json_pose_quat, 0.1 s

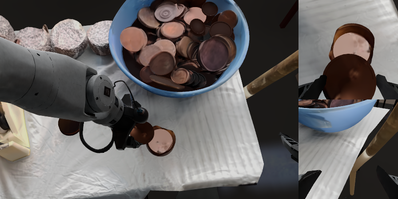R 251 -400 161, 73 32 -60, 39 -92 -2, 82. L 312 -9 83, -10 -41 -91, -97 22 0, 70. Camera 98 -4 812, 39 -5 -92, -13 -99 0
{"right": {"position": [0.251, -0.400, 0.161], "rotation": [0.098, -0.879, -0.172, -0.434], "gripper": 0.082}, "left": {"position": [0.312, -0.009, 0.083], "rotation": [0.170, 0.609, -0.763, 0.134], "gripper": 0.070}}

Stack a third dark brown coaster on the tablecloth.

{"left": {"position": [0.323, 0.025, 0.082], "rotation": [0.159, 0.667, -0.713, 0.147], "gripper": 0.056}}
